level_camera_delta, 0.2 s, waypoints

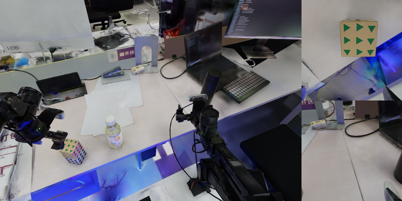R 179 604 510, -19 26 95, 98 2 19, 87. L -346 560 289, 2 100 9, 98 0 -20, 87. Camera 750, 1 75 66, 100 -1 0

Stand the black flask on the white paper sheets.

R531493512500512499501 L500500500500500500501
